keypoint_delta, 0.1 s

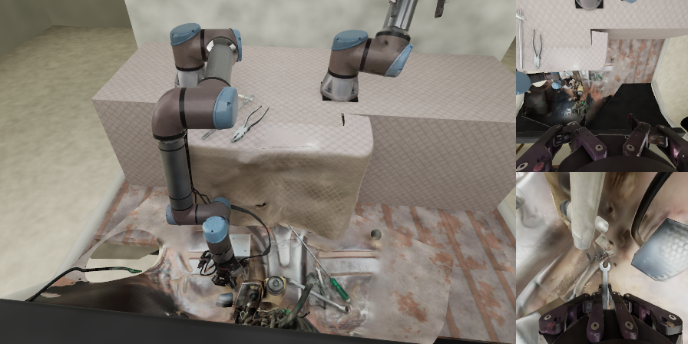R -99 1094 508, 13 98 -15, -76 1 -65, 11. L 348 221 707, -3 89 -46, 99 -3 -11, 87. Camera 1113, 0 70 71, 100 0 0

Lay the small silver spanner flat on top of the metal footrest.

R490457501495501509518501518 L500500500504500499496500500
